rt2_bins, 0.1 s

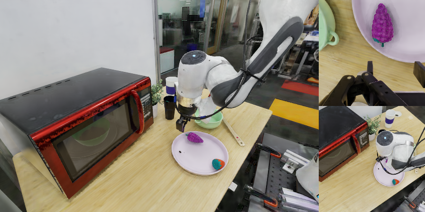R 499 68 109, 12 -25 -96, -4 96 -26, 65. Camera 273 581 554, 50 -69 -53, -81 -58 0

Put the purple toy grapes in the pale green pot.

0 126 126 127 128 130 128 53
